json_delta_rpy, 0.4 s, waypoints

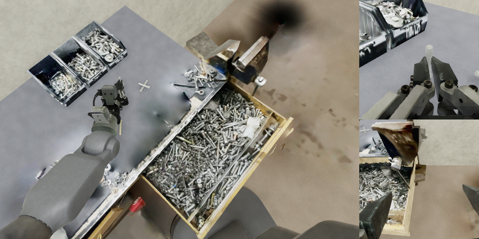R 303 -570 227, 72 40 -57, 49 -87 -1, 88. L 724 107 44, 83 -45 -32, -48 -88 -1, 8. Camera 271 92 713, 29 -16 -94, -48 -88 0

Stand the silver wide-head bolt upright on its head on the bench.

{"left": {"position": {"x": -1.2, "y": -2.5, "z": -7.8}, "rotation": {"roll": -0.6, "pitch": -0.6, "yaw": 0.4}, "grip": 0.01}}
